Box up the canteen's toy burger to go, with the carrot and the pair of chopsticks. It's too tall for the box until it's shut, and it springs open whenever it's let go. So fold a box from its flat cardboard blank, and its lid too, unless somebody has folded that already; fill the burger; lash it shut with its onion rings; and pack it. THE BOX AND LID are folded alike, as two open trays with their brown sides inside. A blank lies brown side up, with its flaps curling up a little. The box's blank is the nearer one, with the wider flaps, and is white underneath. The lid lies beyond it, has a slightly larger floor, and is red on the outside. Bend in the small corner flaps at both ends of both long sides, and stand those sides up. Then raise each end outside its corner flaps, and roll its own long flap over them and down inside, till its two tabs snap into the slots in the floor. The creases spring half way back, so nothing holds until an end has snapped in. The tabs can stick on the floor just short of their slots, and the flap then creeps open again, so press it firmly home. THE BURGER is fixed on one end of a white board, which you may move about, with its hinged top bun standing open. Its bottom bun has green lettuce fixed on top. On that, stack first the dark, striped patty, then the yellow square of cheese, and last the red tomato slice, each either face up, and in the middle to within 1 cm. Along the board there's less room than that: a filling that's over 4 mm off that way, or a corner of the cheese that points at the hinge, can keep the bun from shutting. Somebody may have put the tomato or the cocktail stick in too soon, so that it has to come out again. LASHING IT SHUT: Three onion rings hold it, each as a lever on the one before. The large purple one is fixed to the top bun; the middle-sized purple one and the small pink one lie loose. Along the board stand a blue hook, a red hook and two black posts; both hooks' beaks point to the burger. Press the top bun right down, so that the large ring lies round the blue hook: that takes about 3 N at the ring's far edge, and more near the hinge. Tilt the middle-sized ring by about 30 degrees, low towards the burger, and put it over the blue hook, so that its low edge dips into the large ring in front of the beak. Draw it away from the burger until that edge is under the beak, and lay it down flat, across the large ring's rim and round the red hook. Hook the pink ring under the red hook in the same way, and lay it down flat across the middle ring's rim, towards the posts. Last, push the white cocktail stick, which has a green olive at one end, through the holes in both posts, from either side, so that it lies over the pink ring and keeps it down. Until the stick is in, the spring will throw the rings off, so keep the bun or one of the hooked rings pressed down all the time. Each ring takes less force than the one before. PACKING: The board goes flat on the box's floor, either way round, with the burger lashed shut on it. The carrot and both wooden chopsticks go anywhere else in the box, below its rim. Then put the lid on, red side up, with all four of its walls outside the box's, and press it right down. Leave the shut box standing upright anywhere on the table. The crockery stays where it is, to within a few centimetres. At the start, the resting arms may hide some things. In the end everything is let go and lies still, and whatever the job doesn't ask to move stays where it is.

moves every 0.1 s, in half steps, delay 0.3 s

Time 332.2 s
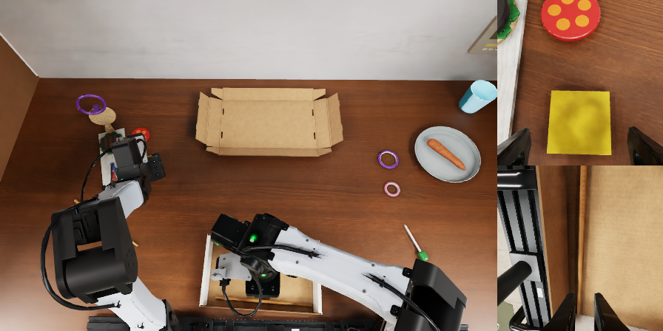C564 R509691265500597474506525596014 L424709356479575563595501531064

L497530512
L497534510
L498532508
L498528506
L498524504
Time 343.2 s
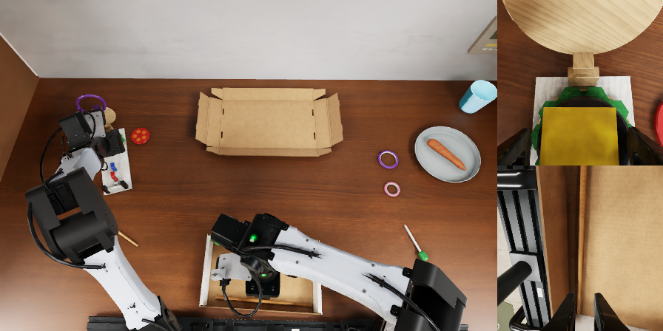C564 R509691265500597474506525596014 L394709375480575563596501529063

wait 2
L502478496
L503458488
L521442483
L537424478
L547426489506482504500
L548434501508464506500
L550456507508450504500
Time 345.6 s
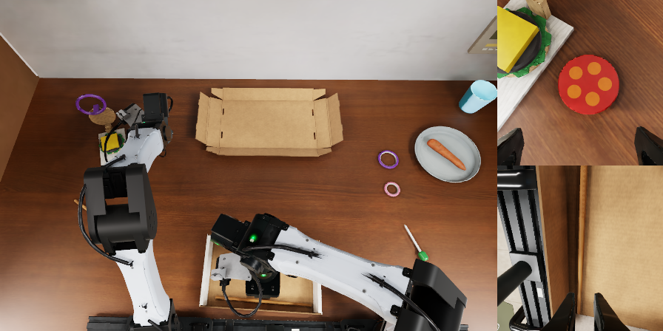C564 R509691265500597474506525596014 L421705372448577537562504578073

L497482510506486504500
L493480510508490504500
L488482509506492504500
L490482509504494504500
L490482509504496506500
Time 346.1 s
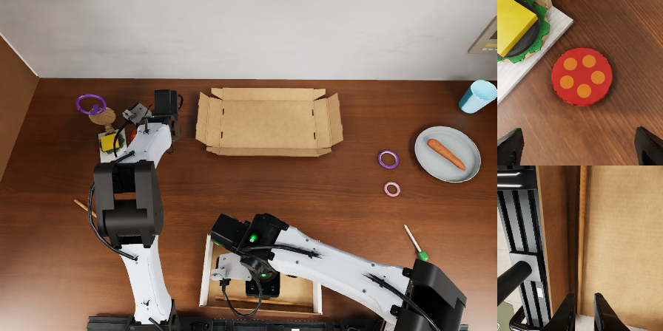C564 R509691265500597474506525596014 L424705373444576533555503584073

L490484509504496506500
L492488506
L496490504
L498496502
hold
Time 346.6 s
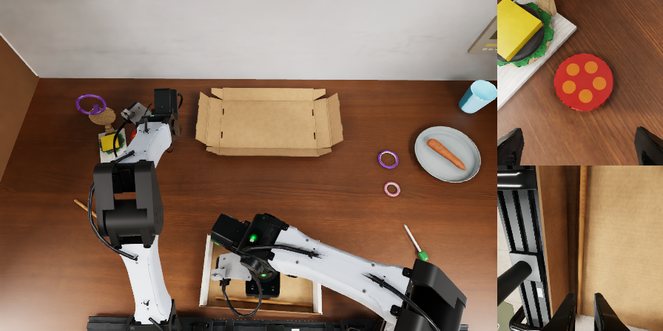C564 R509691265500597474506525596014 L423704374442575533553503585073

hold
hold
L483516515
L466530528
L465532524
L461532516
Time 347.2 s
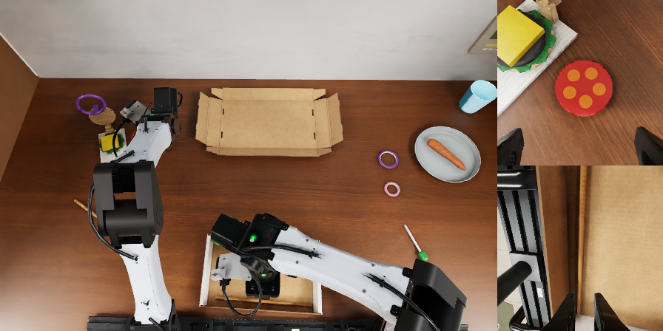C564 R509691265500597474506525596014 L422703374441574533552503585073

L459522518
L463518522
L467518518
L473518514498506496500
L480512509498504496500
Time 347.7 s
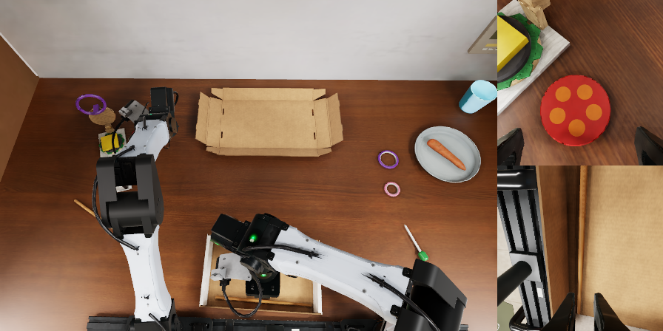C564 R509691265500597474506525596014 L417709380440573533551502586073

L486512505
L488514503
L490520501
L490524501
L490522499
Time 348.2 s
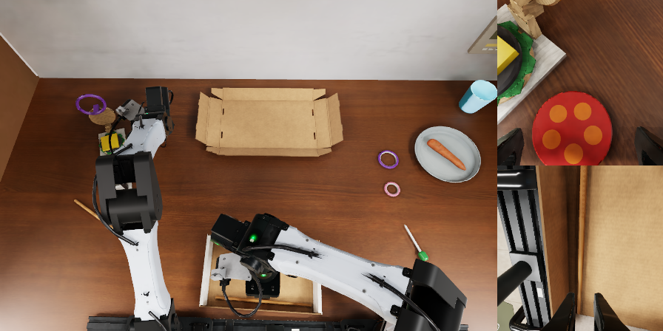C564 R509691265500597474506525596014 L415711381441574533551502586073

L490518497
L490514495
L490512495
L490512495496504498500
L490512493496504498500
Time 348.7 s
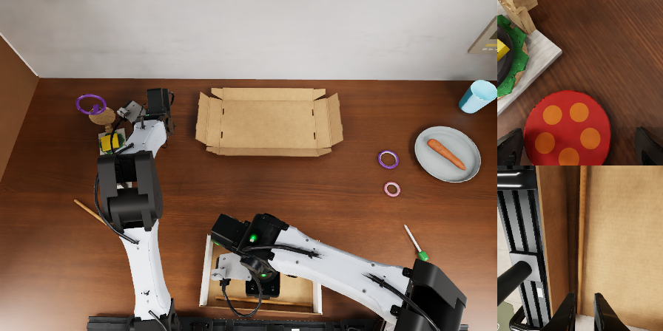C564 R509691265500597474506525596014 L415713382441573534551502586073

L490512493496504498500
L491514490496502498500
L495514490
L500510492
L502508494
L502506496
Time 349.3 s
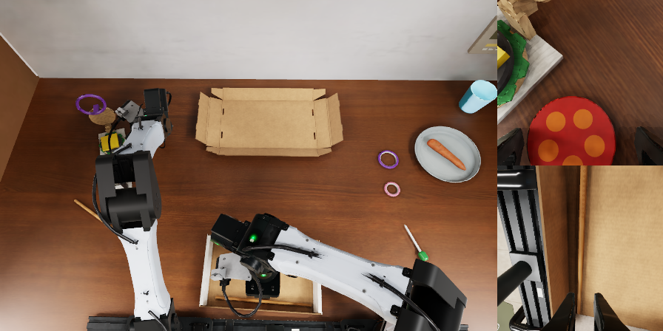C564 R509691265500597474506525596014 L414714382442574534552502585073

L502504496
L502504496
L502504496
L502504496
L502504496
L502504496
L502504496
L502504496
L502504496
L502504496498500498494
L502504496498500500494
L502504496498500500488
L502504496498500500488
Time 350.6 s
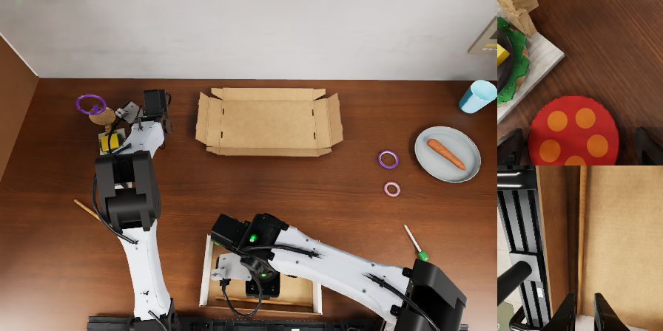C564 R509691265500597474506525596014 L414714382442574534552502585072

L500504496498500500488
L500502498498500500488
L500502496498502500488
L500502498498500500494
L500502498498500500494
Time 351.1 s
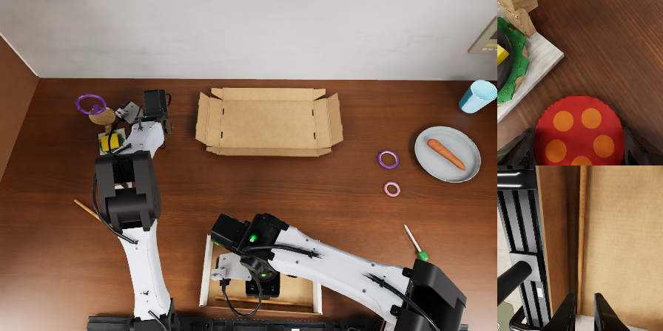C564 R509691265500597474506525596014 L414714382442574534552501585057

L502478498498516500494
L504454494498532500504
L504434494498546498500
L502412504504552498500
L503398512510556499500
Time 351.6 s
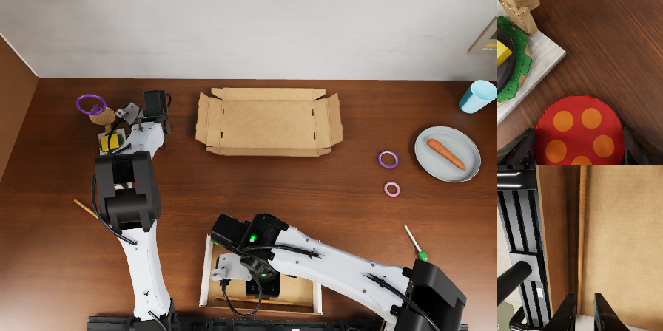C564 R509691265500597474506525596014 L414714380443574535556504583057

L501382518516556501500
L497382518520558501500
L491388515522556501500
L484406507520558501500
L480420501520558503500
